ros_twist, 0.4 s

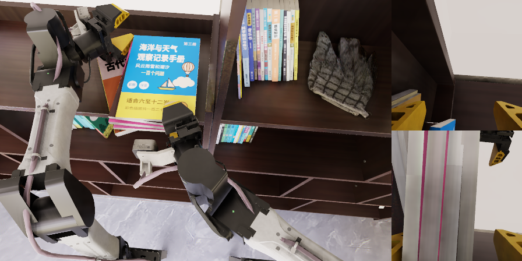R 306 87 442, 89 44 -12, 11 6 99, 61. L 530 228 469, 77 -63 -11, 10 -5 99, 59. Camera 58 18 904, 43 4 -90, 8 -100 0

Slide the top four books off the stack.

right_twist: {linear: {x: 0.000, y: 0.000, z: 0.000}, angular: {x: 0.00, y: 0.00, z: 0.00}}
right_gripper: {position: 0.060}
left_twist: {linear: {x: 0.000, y: 0.000, z: 0.000}, angular: {x: 0.00, y: 0.00, z: 0.00}}
left_gripper: {position: 0.060}
